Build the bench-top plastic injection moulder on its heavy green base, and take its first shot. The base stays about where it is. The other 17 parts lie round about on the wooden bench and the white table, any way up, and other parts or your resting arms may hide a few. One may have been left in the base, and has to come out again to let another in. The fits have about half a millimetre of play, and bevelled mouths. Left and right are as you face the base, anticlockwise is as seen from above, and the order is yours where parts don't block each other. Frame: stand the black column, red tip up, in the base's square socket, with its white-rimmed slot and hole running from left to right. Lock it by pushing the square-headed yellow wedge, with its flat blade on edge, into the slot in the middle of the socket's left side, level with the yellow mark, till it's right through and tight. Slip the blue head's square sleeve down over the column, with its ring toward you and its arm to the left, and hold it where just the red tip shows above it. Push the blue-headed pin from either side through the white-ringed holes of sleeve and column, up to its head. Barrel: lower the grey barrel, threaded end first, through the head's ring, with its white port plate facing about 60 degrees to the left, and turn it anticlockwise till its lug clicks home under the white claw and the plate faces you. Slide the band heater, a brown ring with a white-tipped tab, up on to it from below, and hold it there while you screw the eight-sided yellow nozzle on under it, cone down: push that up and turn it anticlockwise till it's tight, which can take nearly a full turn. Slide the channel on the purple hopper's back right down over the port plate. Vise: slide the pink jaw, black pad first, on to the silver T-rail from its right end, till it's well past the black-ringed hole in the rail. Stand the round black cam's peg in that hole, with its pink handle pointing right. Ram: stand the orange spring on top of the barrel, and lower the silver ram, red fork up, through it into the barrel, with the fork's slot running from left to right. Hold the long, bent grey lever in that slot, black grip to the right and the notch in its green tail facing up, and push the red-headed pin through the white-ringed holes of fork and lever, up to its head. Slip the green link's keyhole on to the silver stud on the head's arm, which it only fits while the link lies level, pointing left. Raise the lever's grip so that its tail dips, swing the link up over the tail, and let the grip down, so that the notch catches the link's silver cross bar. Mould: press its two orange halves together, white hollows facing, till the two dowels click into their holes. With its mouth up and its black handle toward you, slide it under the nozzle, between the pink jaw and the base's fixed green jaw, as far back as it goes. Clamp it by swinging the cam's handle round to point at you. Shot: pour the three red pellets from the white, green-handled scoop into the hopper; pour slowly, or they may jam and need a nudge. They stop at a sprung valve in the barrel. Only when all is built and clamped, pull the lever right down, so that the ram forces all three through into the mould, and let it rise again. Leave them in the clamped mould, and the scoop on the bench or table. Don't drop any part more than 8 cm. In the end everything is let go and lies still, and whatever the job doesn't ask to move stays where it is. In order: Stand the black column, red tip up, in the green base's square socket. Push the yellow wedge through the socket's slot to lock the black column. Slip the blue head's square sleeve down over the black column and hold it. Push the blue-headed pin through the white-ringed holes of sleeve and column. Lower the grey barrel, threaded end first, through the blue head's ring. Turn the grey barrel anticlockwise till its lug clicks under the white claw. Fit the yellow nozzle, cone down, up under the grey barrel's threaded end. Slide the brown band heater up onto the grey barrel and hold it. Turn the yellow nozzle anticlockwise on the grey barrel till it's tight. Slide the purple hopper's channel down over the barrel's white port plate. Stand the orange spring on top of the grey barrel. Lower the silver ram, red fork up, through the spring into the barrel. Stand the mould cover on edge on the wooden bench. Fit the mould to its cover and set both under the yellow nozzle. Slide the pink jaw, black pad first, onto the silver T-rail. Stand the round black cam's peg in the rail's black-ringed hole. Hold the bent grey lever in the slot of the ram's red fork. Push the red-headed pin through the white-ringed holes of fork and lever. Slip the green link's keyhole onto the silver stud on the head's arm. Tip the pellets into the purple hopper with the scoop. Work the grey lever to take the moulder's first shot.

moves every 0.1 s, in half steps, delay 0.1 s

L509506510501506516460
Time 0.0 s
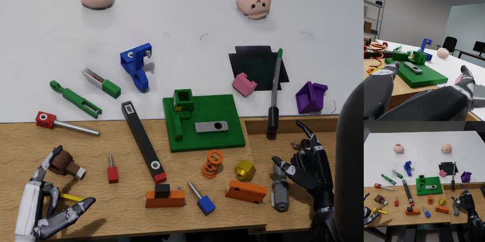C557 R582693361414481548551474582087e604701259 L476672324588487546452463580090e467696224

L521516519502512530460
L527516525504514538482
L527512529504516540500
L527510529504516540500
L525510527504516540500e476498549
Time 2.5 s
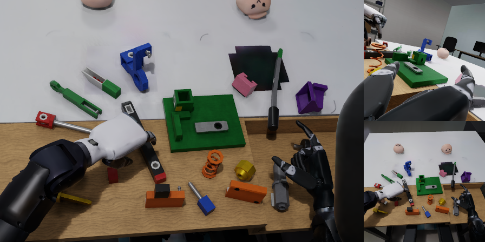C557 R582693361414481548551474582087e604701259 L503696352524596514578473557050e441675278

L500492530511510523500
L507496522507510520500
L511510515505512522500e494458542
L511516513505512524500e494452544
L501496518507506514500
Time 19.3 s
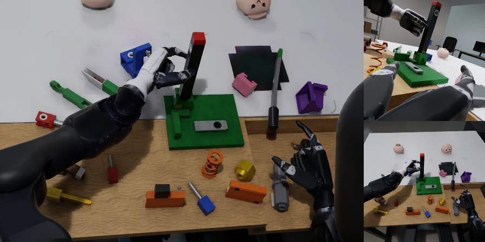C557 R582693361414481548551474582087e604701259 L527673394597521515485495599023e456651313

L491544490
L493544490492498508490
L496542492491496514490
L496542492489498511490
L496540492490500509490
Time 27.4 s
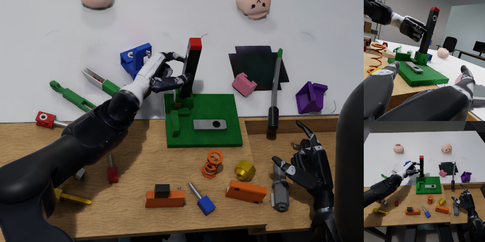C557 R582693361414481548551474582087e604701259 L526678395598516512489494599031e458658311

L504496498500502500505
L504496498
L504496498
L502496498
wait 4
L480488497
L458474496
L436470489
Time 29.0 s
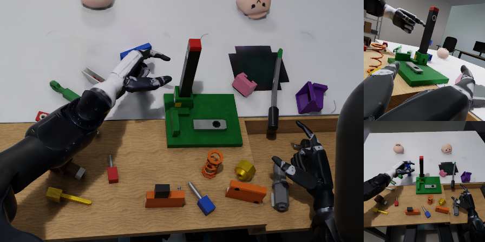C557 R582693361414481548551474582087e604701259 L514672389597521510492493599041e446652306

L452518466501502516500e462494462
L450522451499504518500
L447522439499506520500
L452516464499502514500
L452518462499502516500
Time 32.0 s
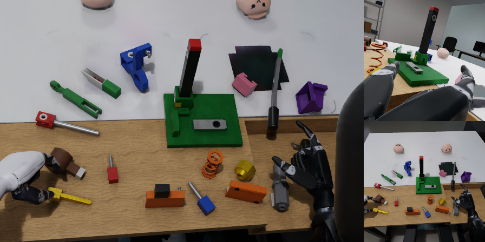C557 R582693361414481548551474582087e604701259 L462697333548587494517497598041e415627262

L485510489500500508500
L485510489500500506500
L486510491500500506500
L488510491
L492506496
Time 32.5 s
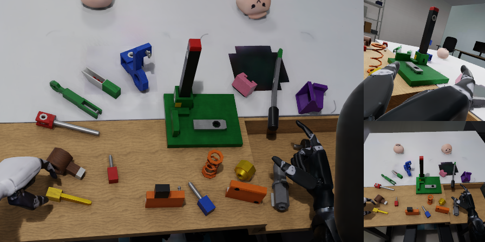C557 R582693361414481548551474582087e604701259 L459699331544590494518498598041e415627261

L494502498
L496500498
hold
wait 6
L504516504
L508528506500502502500
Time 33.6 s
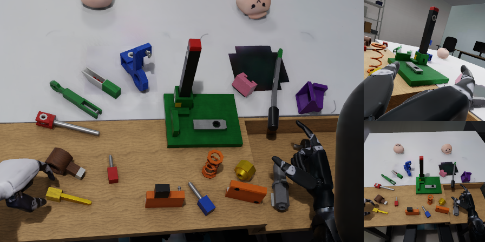C557 R582693361414481548551474582087e604701259 L458700330543590494518498598041e415627261

L512532507
L516526505
L512522507
L508520506
L508520506
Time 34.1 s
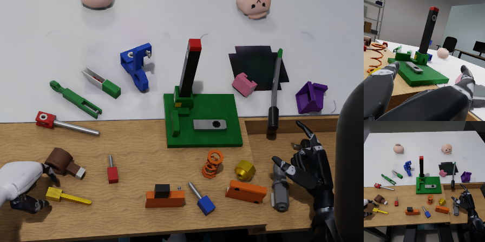C557 R582693361414481548551474582087e604701259 L459705331542591494519498598041e415630263

L508518506
L508518506
L506518506
L506512504
L506506502
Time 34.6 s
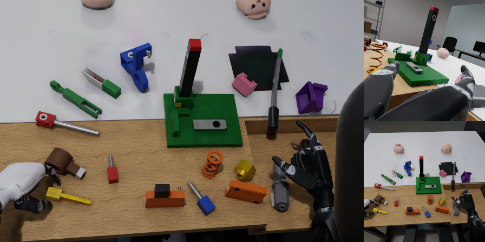C557 R582693361414481548551474582087e604701259 L459708333542591494518498598041e416633265

L506502502
L504502502
L504502502
hold
hold
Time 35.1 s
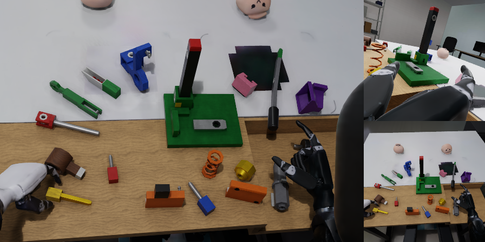C557 R582693361414481548551474582087e604701259 L460709333542590493519498598041e416634265

hold
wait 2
L500500500500498500460
L500500500500498500460
L500498500500500500481
L500500498500500500487
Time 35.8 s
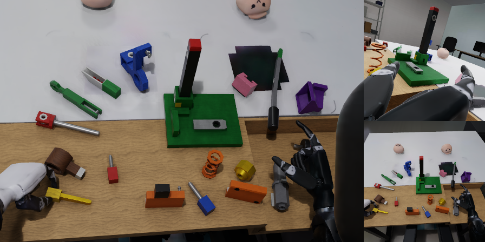C557 R582693361414481548551474582087e604701259 L460709333542591494518498598018e416634265

L502500498500500500487
L500500500500500500487
L500500500
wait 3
L502472502
L504446502
L529444513502504498490
L543448530504506498490
L558458533504508496490
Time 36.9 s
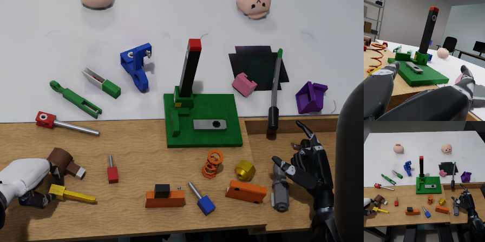C557 R582693361414481548551474582087e604701259 L463703333541591493518499598018e416631265

L564466545504508494490
L565476555504506492490
L567480561504506494490
L546486540502506496490
L542492546502504494490
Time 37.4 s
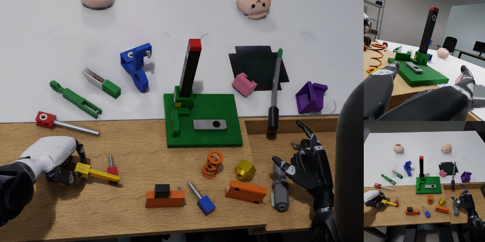C557 R582693361414481548551474582087e604701259 L475697343544590494522496597018e419634274

L539498558502500494490
L547498570502498494490
L540498546
L538500550500500496490
L533506560500496496490
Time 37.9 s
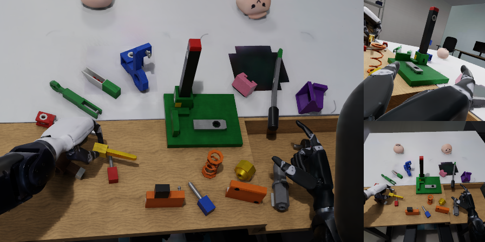C557 R582693361414481548551474582087e604701259 L481697354546588496521494598018e423639283

L536506574500494496490
L536502550
L536502550498496496490
L533506562498490498490
L538508574498488498490e553510563
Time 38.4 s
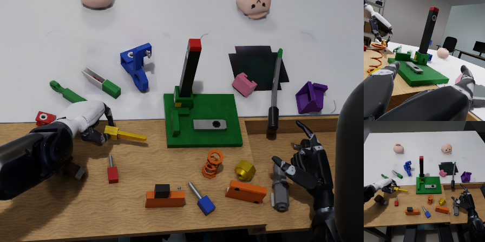C557 R582693361414481548551474582087e604701259 L486700368548588498514494599018e431644293

L538502548498496496490e540498548
L539496554500494498490
L535496562500488498490
L535500564498486498490
L540500550498492498490
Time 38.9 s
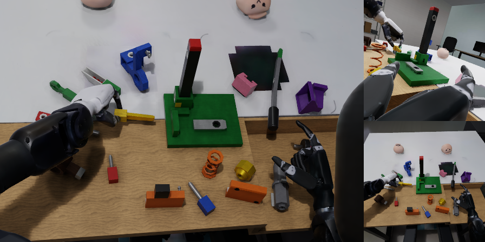C557 R582693361414481548551474582087e604701259 L490702380548588501505497600018e439646303

L530496532e532486534
L529494523500498498490e528480531
L523490527500496500490
L525486529502496500490
L525488523
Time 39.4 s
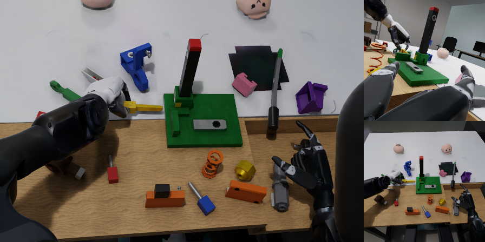C557 R582693361414481548551474582087e604701259 L496704388548588502498499600018e448645310

L521494517500498498490
L517496515498496498490e523478523
L517496515e523472525
L517486521502498502490
L519480521
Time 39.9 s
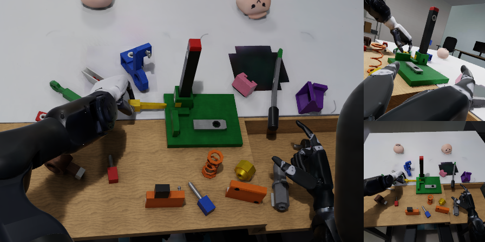C557 R582693361414481548551474582087e604701259 L498705390548588502494501600018e452643314

L515488511
L508494504e506488506
L504494504e504488506
L504490506
L506490506
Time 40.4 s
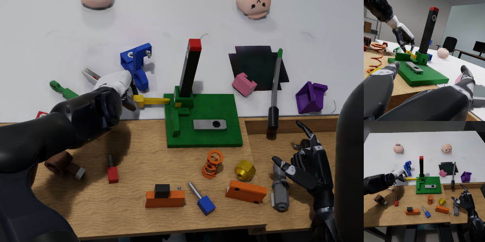C557 R582693361414481548551474582087e604701259 L499704392548588503493501600018e454641316

L506496502
hold
hold
hold
hold
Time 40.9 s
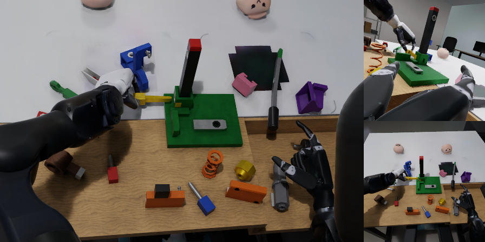C557 R582693361414481548551474582087e604701259 L500703392548588503494500600018e454641316

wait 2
L506498502502500498490
L512494503502502496490
L512498501
L508502498e509482510
L510502501e513476513
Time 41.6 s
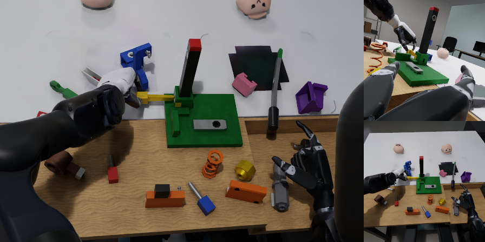C557 R582693361414481548551474582087e604701259 L502702393550586504494499600018e455640316

L514494505
L514490507
L516496503
L514500501e517482513
L512500501e519476515
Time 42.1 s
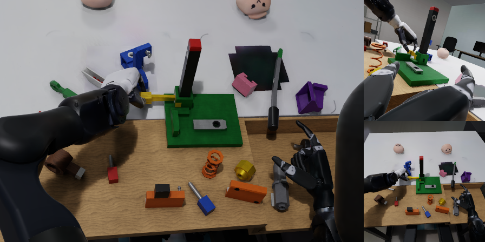C557 R582693361414481548551474582087e604701259 L504703393550586503494499600018e457638318

L512490505
L510490504
L504496502
hold
hold
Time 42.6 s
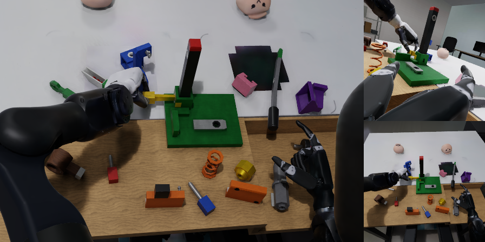C557 R582693361414481548551474582087e604701259 L506702393550587503495499600018e460635320

hold
L510500502
L520500503
L516500501
L516500501e519484511
L514500501e523478513
L520494505
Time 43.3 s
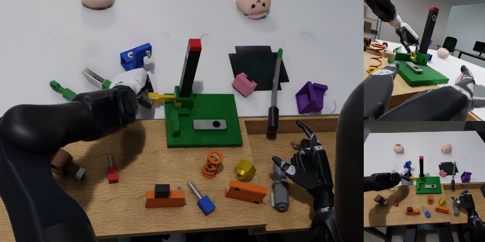C557 R582693361414481548551474582087e604701259 L508703393551586503494500600018e462634321

L524492505504502502490
L520498503
L518500501
L514500501e523480511
L512498501e521480511
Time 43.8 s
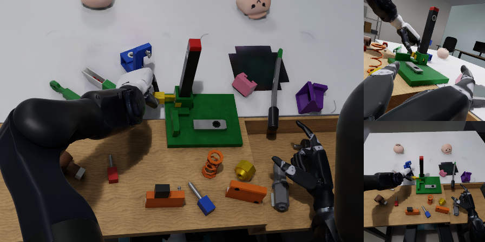C557 R582693361414481548551474582087e604701259 L511702394550587504494498600018e465632323

L514492505
L510496502
L508500500
L508500500
L508500500
L508500500
L508500500
L508500500
L508500500
L508500500
L508500500
L508500500
L516500501
L522500501
L524500501
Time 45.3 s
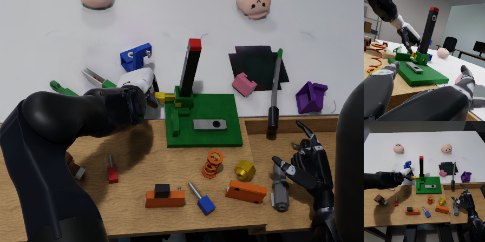C557 R582693361414481548551474582087e604701259 L511702394548587504494498600018e467630324

L530500500
L534500500e531488512
L538500500e535486514
L538496500500506498490
L536496498500506496490
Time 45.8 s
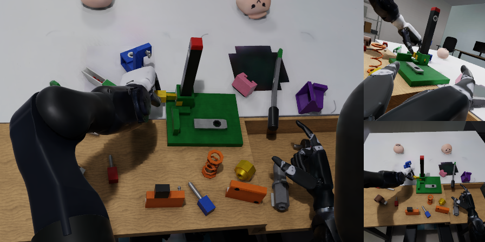C557 R582693361414481548551474582087e604701259 L513702395547588506492498600018e471628326

L528498493500504496490
L526498493500504496490
L526498495500504496490
L526498495498504496490
L524498495498504496490
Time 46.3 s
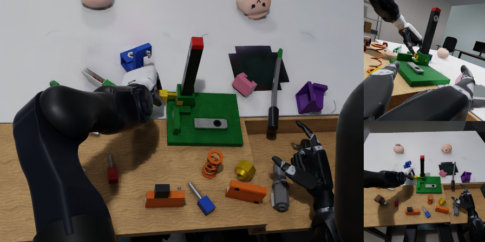C557 R582693361414481548551474582087e604701259 L513702395547588506492497600018e472628326

L522498495500504496490
L522498495
L522498495498504496490
L522498495498504496490
L522498495
L520498495
L520498495
L520498495
L520498495
L520498495
L520498495
L518498497
L518498497
L518498495
L518498495
L516498495
L516498495
L516500495
L506502496
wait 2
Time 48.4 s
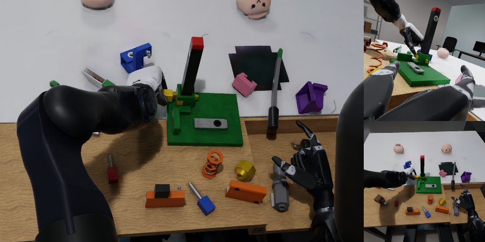C557 R582693361414481548551474582087e604701259 L516702395549587506493497600018e473628326

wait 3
L496498502500500500490
L494494508502498500490
L494496508
L496496506
L496496506
L496496506
L494496506
L494496506
L494496506
L496496506
L496496506
L496496504
L496498504
L496498504
L498498504
hold
hold
L500500500500500500530
L500500500500500500530
L500500500500500500519
L490508498498500504505
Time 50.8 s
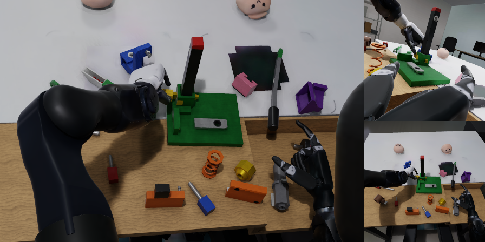C557 R582693361414481548551474582087e604701259 L518700396550586506494496600036e473628326

L490508498
L492506498
L494504498
L496504498
L498504498
L498502498
hold
L490478499
L482458497
L476436503502498496500
L467424510504494494500
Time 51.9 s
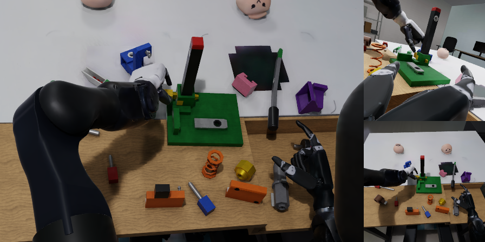C557 R582693361414481548551474582087e604701259 L517697395551586504495498600037e471625326

L473428521507488482500e472456491
L483432529509484470500e476474491
L486438533512484467500
L480450531512482469500
L471456529510478466500
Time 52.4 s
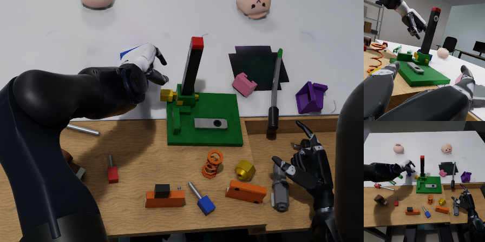C557 R582693361414481548551474582087e604701259 L514683399565575513486495599037e465619324

L459466524508478466500
L449474523508478468500
L441480523506476468500
L437492521504474468500
L433502521504474468500
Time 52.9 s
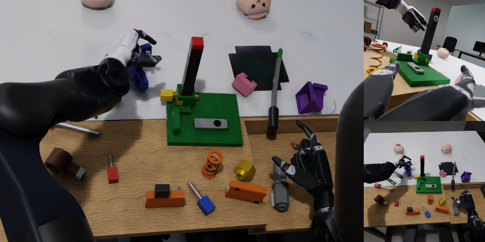C557 R582693361414481548551474582087e604701259 L508675404579555526471496596037e459622321

L437518517502476470500
L447528511499478476500
L462530506497484480500
L474526505497488484500e489546485
L480522503499490486500e491544488
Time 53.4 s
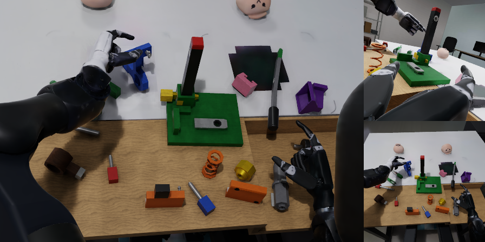C557 R582693361414481548551474582087e604701259 L497676408584534542454504589037e454631318

L482530499497490490500
L482532497496492492500
L486522501498494492500
L488516503498494492500
L490514503498494492500
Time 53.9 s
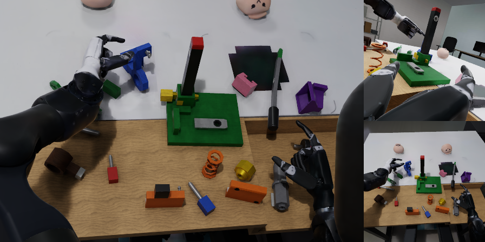C557 R582693361414481548551474582087e604701259 L492680409583529547449508586037e453637316

L498510500500496494500e498524494
L502506500e498520494
L500508498
L500510496
L500506498
